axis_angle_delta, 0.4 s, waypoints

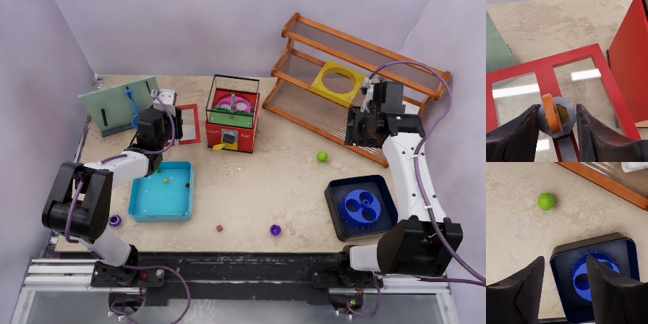R 329 -325 218, 57 -3 -82, -8 -100 -2, 44. L 452 207 136, 93 -15 -34, -15 -99 0, 37. Camera -155 3 963, 48 -2 -88, 0 -100 2

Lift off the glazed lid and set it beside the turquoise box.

right position: 0.0 0.0 0.0; rotation: 0.37 0.48 0.80 0.2; gripper: 4.5
left position: 0.6 0.1 -8.5; rotation: 0.12 0.81 0.58 0.9; gripper: 0.0
